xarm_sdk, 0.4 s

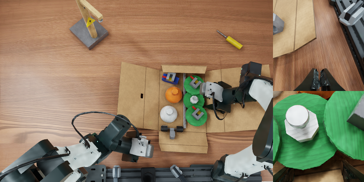R 272 -225 18, 12 59 -80, 98 -18 2, 57. L 83 -4 25, -16 -80 -58, -98 18 2, 0. Camera 20 2 890, 32 4 -95, -1 -100 -5
right.set_servo_cartesian([272.0, -225.2, 17.6, 178.8, -37.3, 80.4])
right.set_gripper_position(517)
left.set_servo_cartesian([83.4, -4.0, 24.6, 177.9, -54.5, -98.4])
left.set_gripper_position(0)

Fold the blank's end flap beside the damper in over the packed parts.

right.set_servo_cartesian([269.5, -233.2, 10.9, 180.5, -34.5, 78.5])
right.set_gripper_position(515)
left.set_servo_cartesian([86.1, -5.0, 26.1, 179.4, -54.8, -99.1])
